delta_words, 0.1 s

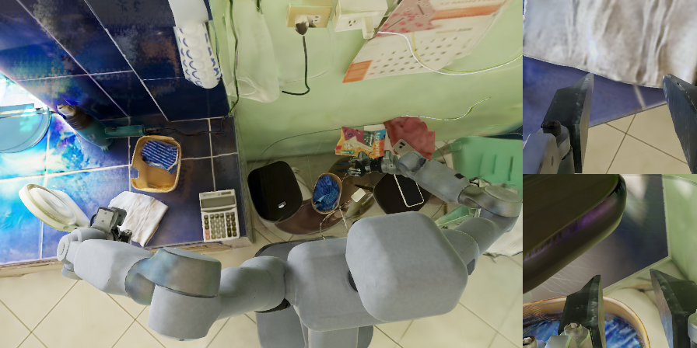R 334 1400 390, -84 53 10, 21 14 97, 29. L -427 1018 87, -15 96 24, 94 22 -27, 39. Camera 1569, 0 97 25, 100 0 0

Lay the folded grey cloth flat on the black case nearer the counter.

R right 1 up 1 away 2 tipaway 0 open 1 L right 29 down 26 near 2 tipnear 5 cw 9 close 1
